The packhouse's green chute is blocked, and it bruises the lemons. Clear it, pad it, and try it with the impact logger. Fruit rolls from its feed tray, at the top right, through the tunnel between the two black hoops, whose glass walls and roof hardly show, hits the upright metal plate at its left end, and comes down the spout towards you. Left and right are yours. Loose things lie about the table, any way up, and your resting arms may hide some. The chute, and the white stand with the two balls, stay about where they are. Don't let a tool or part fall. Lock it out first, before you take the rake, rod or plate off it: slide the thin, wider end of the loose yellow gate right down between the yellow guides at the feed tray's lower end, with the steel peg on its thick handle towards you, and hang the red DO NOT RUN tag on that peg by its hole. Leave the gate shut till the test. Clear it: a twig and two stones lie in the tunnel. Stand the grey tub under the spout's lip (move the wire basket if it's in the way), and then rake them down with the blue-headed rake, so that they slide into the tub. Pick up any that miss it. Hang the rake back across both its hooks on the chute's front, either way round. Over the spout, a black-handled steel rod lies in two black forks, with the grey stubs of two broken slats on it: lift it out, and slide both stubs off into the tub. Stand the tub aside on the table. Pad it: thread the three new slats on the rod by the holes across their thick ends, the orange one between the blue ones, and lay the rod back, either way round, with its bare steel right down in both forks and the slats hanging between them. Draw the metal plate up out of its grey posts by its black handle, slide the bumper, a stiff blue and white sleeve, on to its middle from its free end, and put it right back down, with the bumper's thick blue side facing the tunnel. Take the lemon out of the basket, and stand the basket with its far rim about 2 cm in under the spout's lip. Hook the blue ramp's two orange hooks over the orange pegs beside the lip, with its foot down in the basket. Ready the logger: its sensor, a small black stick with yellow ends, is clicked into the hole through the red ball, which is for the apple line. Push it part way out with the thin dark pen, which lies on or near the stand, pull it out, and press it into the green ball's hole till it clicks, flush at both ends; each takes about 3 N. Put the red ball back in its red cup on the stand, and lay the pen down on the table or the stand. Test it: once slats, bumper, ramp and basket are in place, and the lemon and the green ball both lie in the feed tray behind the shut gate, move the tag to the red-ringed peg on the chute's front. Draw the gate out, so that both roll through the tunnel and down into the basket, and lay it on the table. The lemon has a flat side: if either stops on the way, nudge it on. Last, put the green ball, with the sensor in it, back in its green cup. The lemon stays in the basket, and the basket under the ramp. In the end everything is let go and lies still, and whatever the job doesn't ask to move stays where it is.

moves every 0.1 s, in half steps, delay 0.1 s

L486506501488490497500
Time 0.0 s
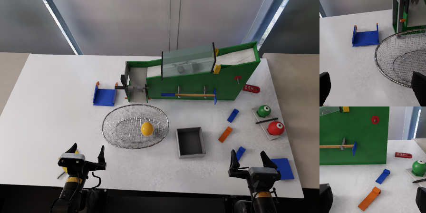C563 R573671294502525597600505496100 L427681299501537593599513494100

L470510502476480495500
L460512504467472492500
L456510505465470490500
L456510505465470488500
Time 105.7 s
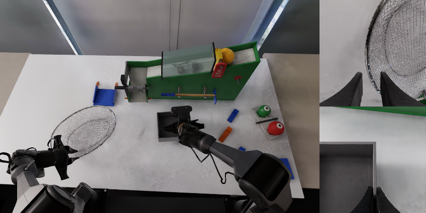C563 R515701335501586551600497503003 L407694296525593528472480594022

R437494518
R437494514500504500498
R429496512
R417496515498506502498
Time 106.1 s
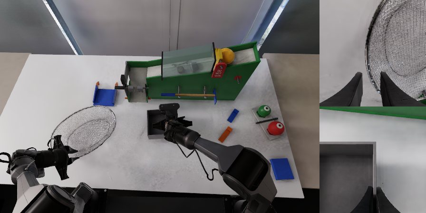C563 R503702338502586551600497502003 L407694296525593528472480594022

R436496508
R436494508498504504498
R428494510500506504498
R417494515500506504498
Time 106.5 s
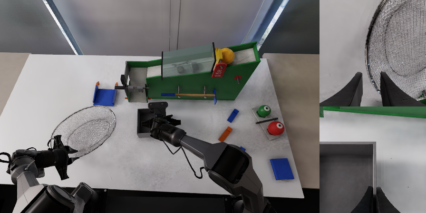C563 R492703340502587549600498500003 L407694296525593528472480594022

R438492510500506504498
R451502517500506504498
R463510524500506504498
R470514532502506506498
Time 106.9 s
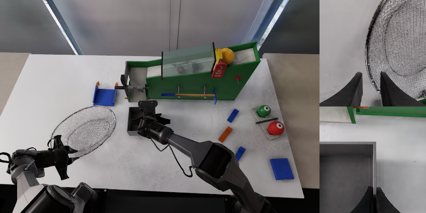C563 R481706342502587549600500497003 L407694296525593528472480594022

R484508533
R494502534
R500494536
R502492532
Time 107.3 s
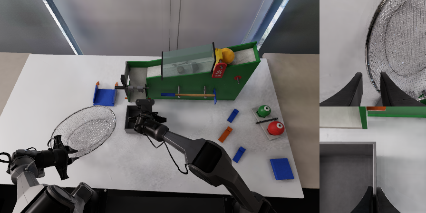C563 R480708346502587548600501496003 L407694296525593528472480594022

R502490526
R501494522
R501496522
R501498522
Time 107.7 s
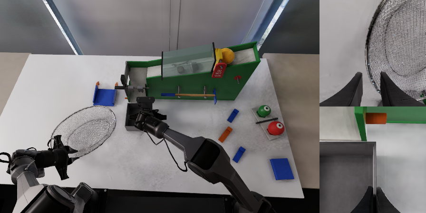C563 R480709348501587548600501496003 L407694296525593528472480594022

R501494518
R501492514
R501492510502502500516
R500492508502502500516
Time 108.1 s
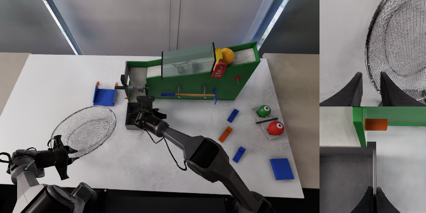C563 R480710350501587549600501496007 L407694296525593528472480594022

R502492508502502500511
R504496506
R504498504
R504498504
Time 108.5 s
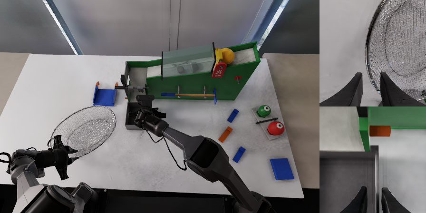C563 R479708351500587550600502496018 L407694296525593528472480594022

R504500502
hold
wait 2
R501476484 L506498502498514506510
R500450468 L510498505499528510510
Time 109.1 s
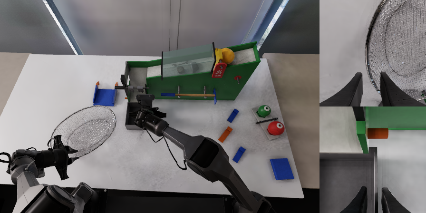C563 R480708351501587549600501495018 L407694296525593527473480594027

R498446464 L510498505499528510505
R520442463 L510498505501530512500
R540448460504500502500 L512496505501532514500
R552454461 L510496505501532514500
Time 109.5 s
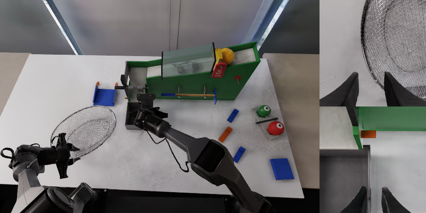C563 R484700345503587549600499494018 L410693296524594522490480597032

R558458470508502504500 L508496508501530514500
R563460474510500503500 L508496508501532514500
R571462478510502503500 L509496510503532516500
R575464479510502503500 L509496510503532516500
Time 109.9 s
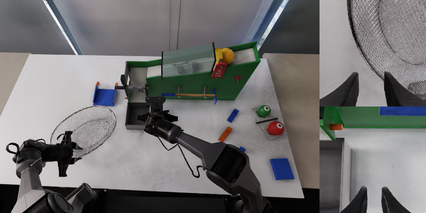C563 R497693340505585553600499493018 L413693297521596518510480597032

R575464477510502503500 L509496510503532516500
R575464477510502503500 L507494512503532516500
R573464478508502504500 L507494514505532516500
R575464477508502504500 L509494513505534514500
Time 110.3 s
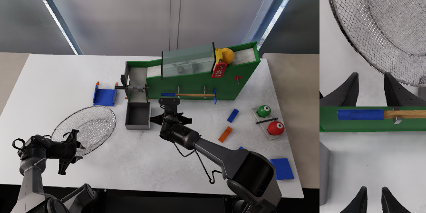C563 R509688337506583556600499491018 L415692298518597515526481595032

R575466475508502504500 L509494513505534514500
R575466475508502502500 L509492513507534514500
R575466475508500502500 L509492513507532516500
R575466475508500502500 L509492513507532516500
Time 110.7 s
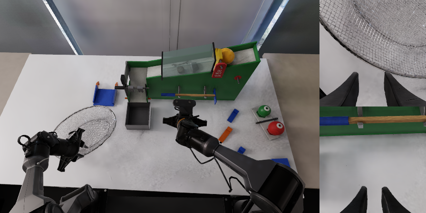C563 R524681333508580559599499488018 L418691299514598514546481587032

R577468473510500501500 L511492515507532516500
R577468473510500499500 L511490515507532514500
R575470473508498500500 L511490517507532514500
R575470475508498500500 L511490517509534513500
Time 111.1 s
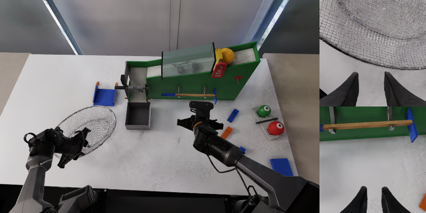C563 R536676329509577563599500486018 L420690300510599513559483579032

R575470473508498500500 L513490517509534513500
R572472472506500502500 L513488517509534513500
R572472472506500502500 L515488517509532513500
R572472472506498502500 L515488517511532513500
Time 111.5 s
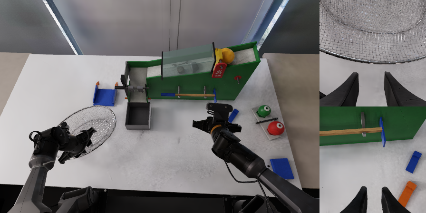C563 R549671326511575566599499484018 L423689302507599515573485566032

R570472472506498502500 L515488517511532513500
R543482479 L519484519511538515500
R515494489 L525482523513544515500
R498502494 L529480522513548517500
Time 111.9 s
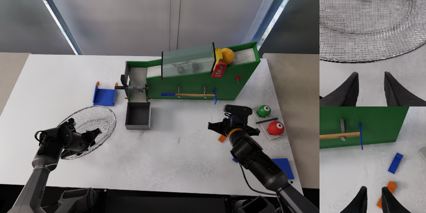C563 R559667323512573567599499483018 L427687303503598518588489547032

R494502496 L531480522515548517500
R494502496 L533478522515548517500
R494502498 L535478522517548515500
R494500498 L537476522517548515500
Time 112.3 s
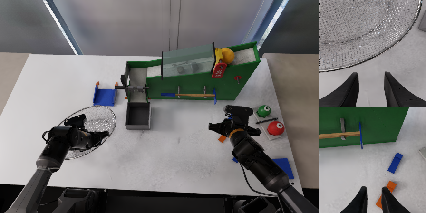C563 R559667322511573567599500484018 L432684305500597523597494525032

R496500498 L539474520517548513500
L541474520519548513500
L543474519519548513500
L545474523519548515500
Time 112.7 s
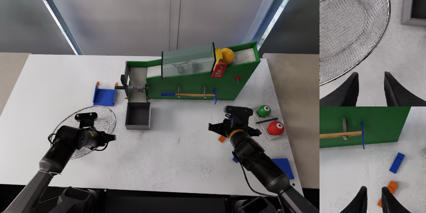C563 R558667322510573568599501484018 L438681306500595530600501498032

L546474525517548515500
L546472531517546517500
L546474535517546517500
L549476543517546519500
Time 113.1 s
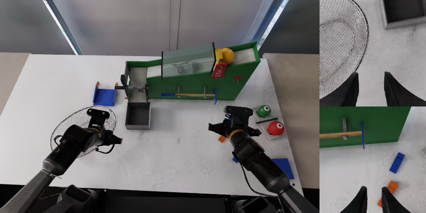C563 R558667322510573568599501484018 L445677309500593537596511473032

L549478547517546521500
L553480555517544523500
L554480561517544523500
L558482567518544525500
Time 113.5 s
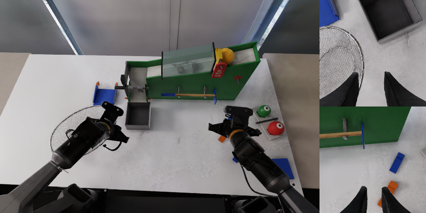C563 R558667322510573568599501484018 L452674317499589545585525453032

L560486571518544527500
L564490570518542527500
L568492570516542527500
L549496549511530517500
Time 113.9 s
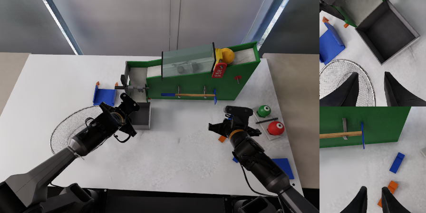C563 R558667322510573568599501484018 L461672328496585552567541438032

L553498547511530517500
L561500550513532519500
L552500539511526515500
L559500541513530517500
